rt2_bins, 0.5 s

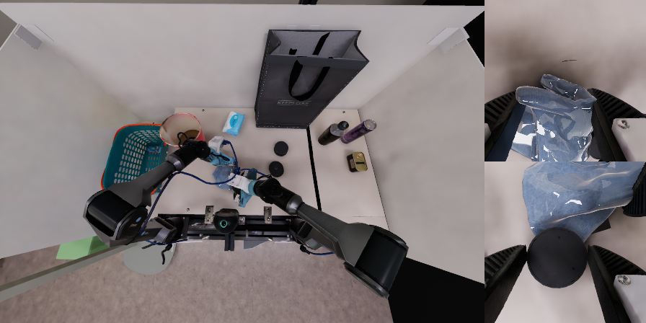R 182 -12 39, 14 41 -90, 94 -33 -1, 74. L 292 55 32, 4 -35 -94, -21 -92 33, 72. Camera 110 -25 690, 28 0 -96, 1 -100 0

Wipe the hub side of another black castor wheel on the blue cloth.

0 127 127 127 126 130 129 106 128 128 128 128 128 128 134
